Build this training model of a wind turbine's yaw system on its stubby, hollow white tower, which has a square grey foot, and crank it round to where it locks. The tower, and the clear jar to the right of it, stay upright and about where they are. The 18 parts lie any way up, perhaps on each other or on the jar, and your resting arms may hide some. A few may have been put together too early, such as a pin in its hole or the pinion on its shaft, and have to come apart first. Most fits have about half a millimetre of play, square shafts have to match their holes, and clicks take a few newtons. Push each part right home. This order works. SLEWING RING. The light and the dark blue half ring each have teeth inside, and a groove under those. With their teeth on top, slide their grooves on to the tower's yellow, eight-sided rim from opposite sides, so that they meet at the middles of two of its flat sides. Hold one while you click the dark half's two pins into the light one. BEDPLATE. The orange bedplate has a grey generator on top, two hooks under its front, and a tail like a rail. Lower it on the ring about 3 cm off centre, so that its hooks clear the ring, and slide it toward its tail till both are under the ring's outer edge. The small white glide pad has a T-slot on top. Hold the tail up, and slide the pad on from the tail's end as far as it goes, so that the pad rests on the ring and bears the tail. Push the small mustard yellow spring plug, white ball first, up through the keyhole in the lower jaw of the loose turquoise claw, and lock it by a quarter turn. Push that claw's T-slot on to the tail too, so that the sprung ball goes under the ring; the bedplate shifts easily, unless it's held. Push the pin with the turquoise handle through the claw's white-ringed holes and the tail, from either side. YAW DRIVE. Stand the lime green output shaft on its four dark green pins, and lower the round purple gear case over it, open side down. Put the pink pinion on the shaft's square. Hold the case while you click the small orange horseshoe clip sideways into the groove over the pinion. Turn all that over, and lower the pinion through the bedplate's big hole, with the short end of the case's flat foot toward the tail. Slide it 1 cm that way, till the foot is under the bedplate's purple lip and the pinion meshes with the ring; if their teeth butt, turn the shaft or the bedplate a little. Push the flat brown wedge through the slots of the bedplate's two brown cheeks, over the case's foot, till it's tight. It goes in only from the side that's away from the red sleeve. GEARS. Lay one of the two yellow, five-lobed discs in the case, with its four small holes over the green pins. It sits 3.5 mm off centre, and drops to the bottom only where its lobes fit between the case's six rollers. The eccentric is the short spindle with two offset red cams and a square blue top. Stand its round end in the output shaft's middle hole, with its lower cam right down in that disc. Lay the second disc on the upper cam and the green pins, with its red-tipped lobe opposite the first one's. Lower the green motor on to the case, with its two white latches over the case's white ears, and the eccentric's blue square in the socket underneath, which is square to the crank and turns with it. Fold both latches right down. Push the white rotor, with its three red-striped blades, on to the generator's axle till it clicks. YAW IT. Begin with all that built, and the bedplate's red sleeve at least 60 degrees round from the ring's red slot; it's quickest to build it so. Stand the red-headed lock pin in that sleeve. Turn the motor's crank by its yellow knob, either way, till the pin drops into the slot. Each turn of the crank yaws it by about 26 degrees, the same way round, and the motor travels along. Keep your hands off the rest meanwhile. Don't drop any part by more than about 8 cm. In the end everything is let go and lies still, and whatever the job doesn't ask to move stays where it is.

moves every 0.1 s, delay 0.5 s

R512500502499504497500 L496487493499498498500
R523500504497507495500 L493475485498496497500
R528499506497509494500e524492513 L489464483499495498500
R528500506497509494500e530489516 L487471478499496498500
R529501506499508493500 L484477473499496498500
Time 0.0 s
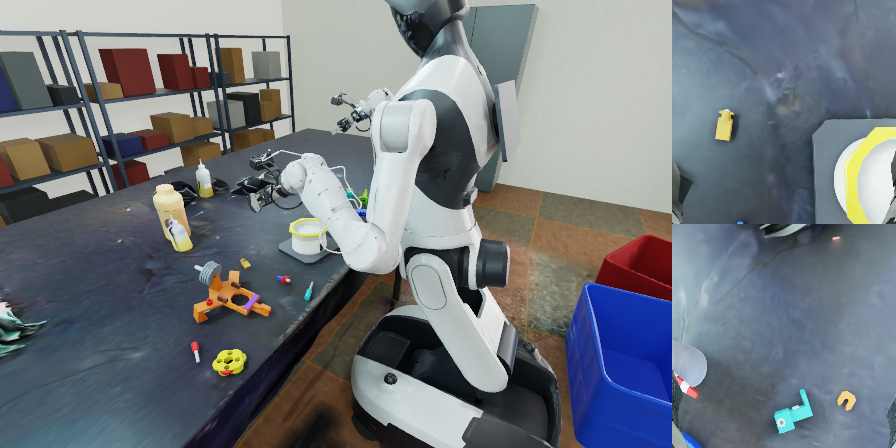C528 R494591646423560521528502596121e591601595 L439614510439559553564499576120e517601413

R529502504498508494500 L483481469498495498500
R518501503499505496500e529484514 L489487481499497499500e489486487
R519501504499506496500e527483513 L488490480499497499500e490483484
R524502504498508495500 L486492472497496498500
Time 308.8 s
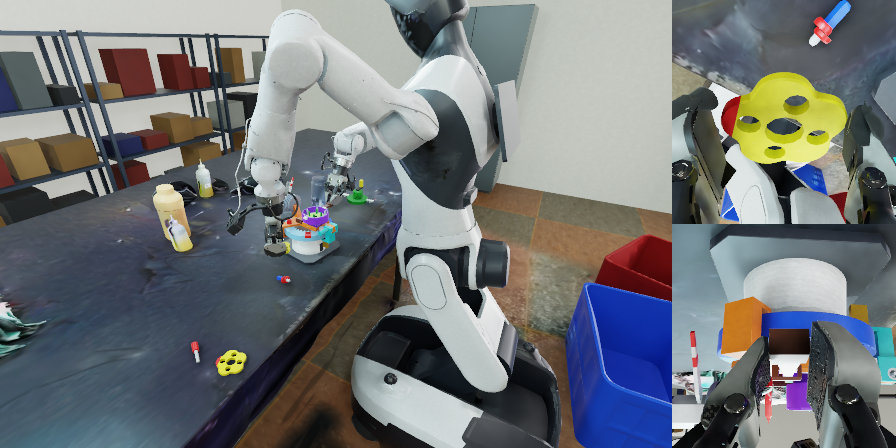C528 R490640556470586459582501443021e579566616 L454631462502600500485500599068e479502427

R492500491e494511494
R493500490
R494500491
R494500492
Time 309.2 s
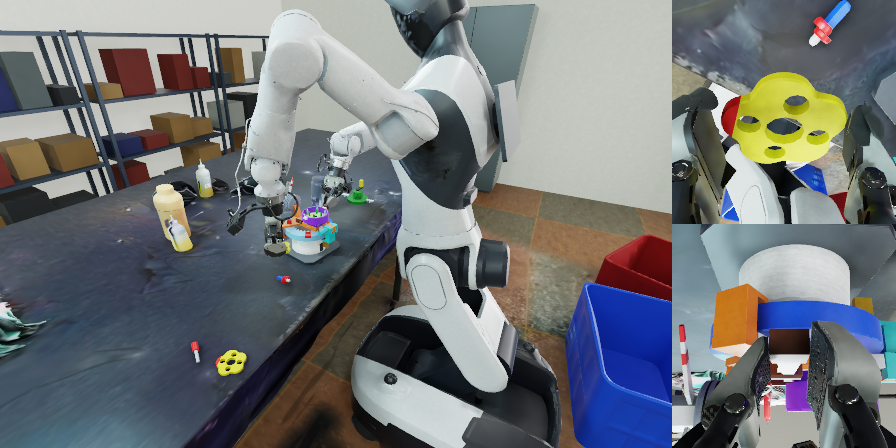C528 R487640551471586458583501444021e574567614 L454631462502600500485500599068e479502427

R494500493
R496500495
R496500495
R496500494e498508495
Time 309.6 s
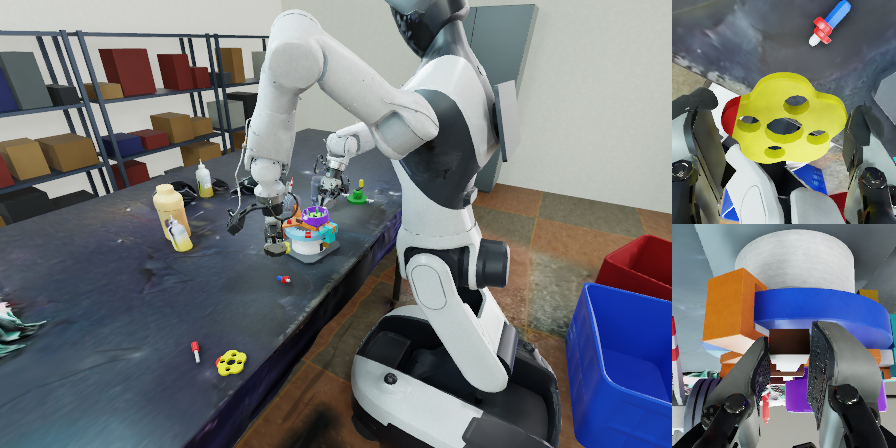C528 R484640548471586458583501444021e571570612 L454631462502600500485500599068e479502427

R495500493e497509494
R496500493
R497500496
R499500498
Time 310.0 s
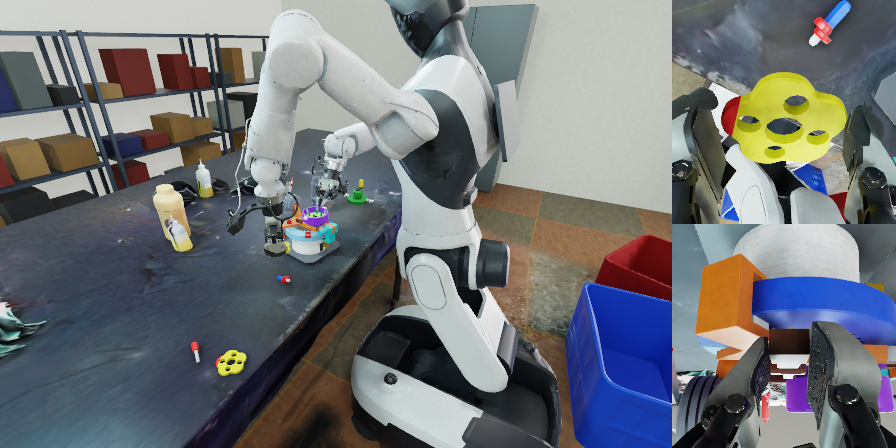C528 R482640545471586458583501444021e569570611 L454631462502600500485500599068e479502427

hold
hold
R498500497
R496500495
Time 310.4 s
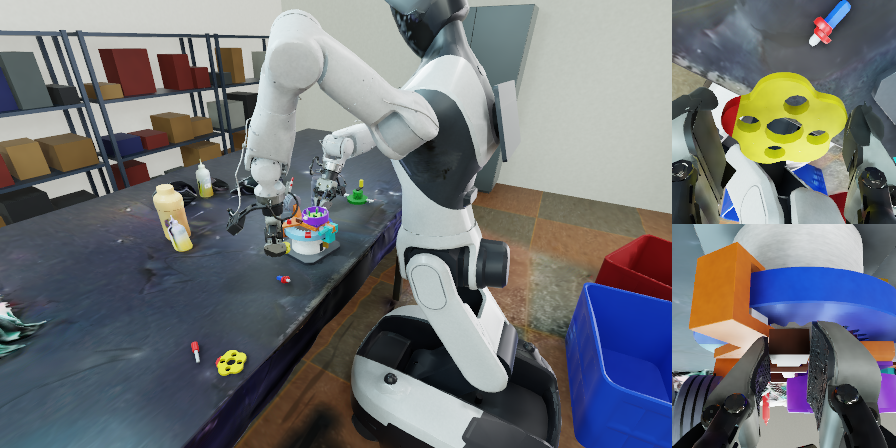C528 R481640543471586458583501444021e567573609 L454631462502600500485500599067e479502427

R496500495
R496499495
R495499494
R496499494
R498499496e500506497
R498499497e501505498
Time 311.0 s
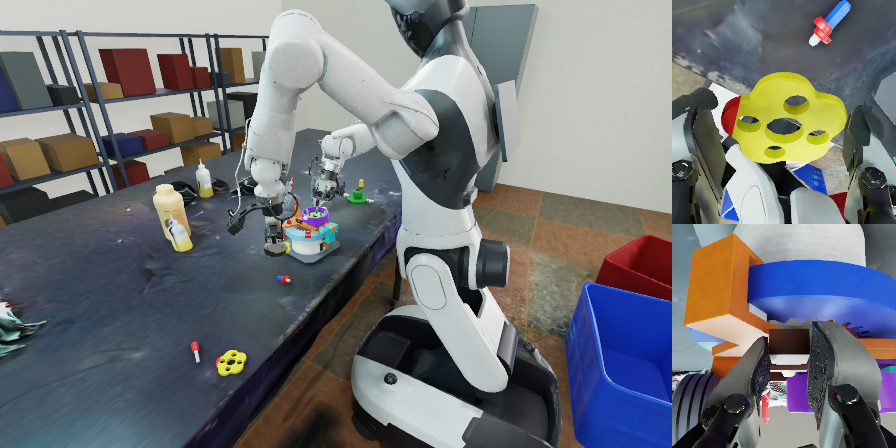C528 R480640542471586458583501444021e566573608 L454631462502600500485500599067e479502427

R498499497
R499499497
R499499497
R499499497
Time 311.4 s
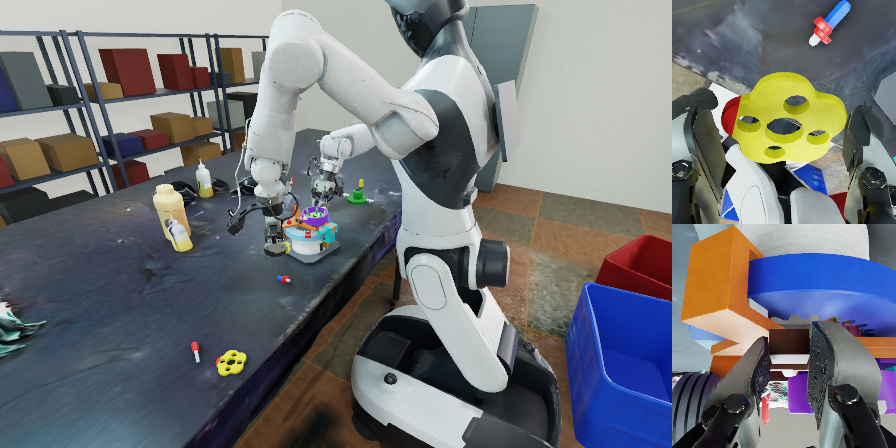C528 R479640541471587459583501444021e565573607 L454631462502600500485500599067e479502427

R499499497
R499499497
R499499497
R499499497
R499499497
R499499497
R499499497
R499500498 L505499510500493500490
R499500499 L510497520500485500490
R499500499500500500514 L514495526500483499490
R499500499500500500514 L514494526500483499490
R501494501500500500512 L513494526500484500490
R504488505 L513494525500484500490
